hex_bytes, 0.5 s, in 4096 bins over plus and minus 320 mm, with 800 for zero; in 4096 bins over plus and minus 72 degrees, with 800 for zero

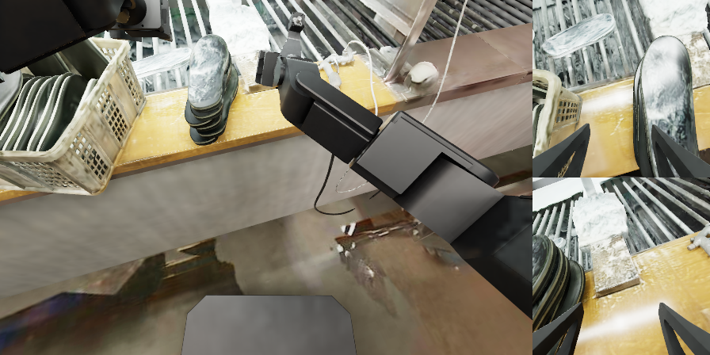R 35 355 526, -15 48 86, 98 21 5, 74. L -229 269 506, -1 81 58, 100 -1 2, 61. Base. Camera 483, 1 85 52, 100 -1 0

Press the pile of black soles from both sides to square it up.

86883277D7FB84484034780E80A7BB7FB81F80E4C2800800800
